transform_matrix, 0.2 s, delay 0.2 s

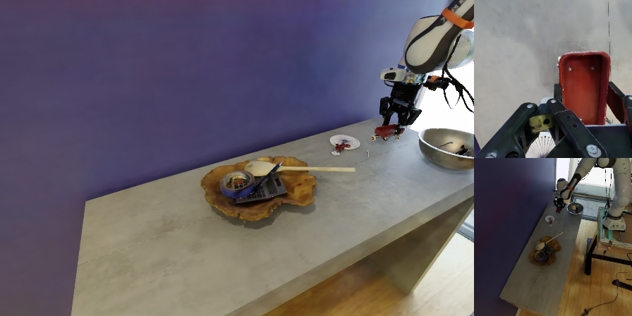R 538 -106 59, 1 0 -100, -98 19 -1, 50. Camera 146 739 442, 74 -39 -54, -49 -87 -4
matrix: -0.194 -0.981 0.008 0.538 -0.981 0.194 0.002 -0.106 -0.003 -0.007 -1.000 0.059; gripper: 0.050

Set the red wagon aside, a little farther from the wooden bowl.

matrix: -0.195 -0.981 -0.002 0.544 -0.981 0.195 0.001 -0.111 -0.001 0.002 -1.000 0.044; gripper: 0.010
